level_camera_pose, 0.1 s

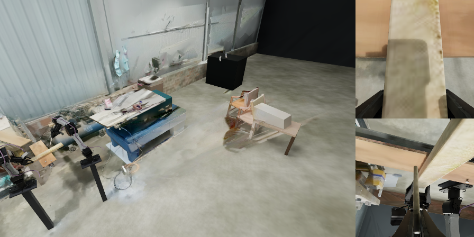R -1429 1270 1614, -44 74 -50, 84 16 -51, 6. L -1570 1404 1380, 48 67 57, 76 1 -66, 54. Camera 2214, 0 53 85, 100 0 0
R143817654456574450584516449006 L107851595548567557576501434054

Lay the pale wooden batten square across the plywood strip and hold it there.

R144818653458574448585513449000 L107852594548569554576500434042
